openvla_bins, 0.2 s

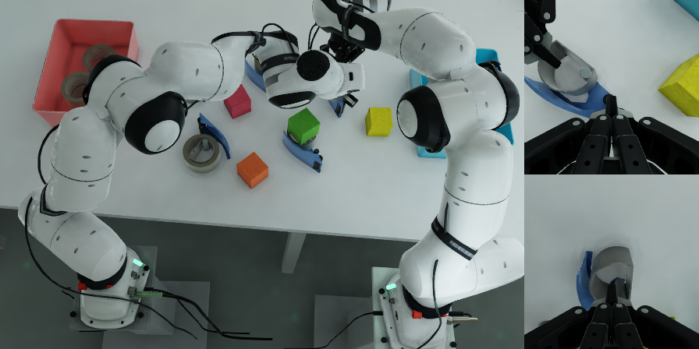R 225 -308 1363, 1 61 79, 100 -7 5, 0. L 231 -227 1328, 37 3 93, 69 67 -29, 0. Camera 1195, 1 -40 -92

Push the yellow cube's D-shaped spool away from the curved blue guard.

129 132 139 128 128 128 0 128 128 128 128 128 128 0
